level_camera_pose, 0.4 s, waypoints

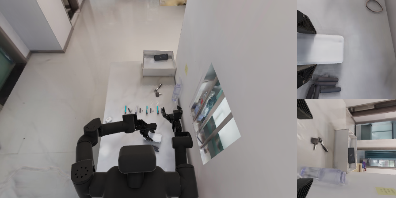R 187 1096 678, -13 24 96, 99 0 13, 108. L 45 1286 491, 50 86 -11, -22 0 -98, 63. Camera 1313, 1 83 56, 100 -1 0
R547774419487524596599500513108 L511821373550586489478500402063

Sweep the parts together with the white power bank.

L511822375549586490479501402061
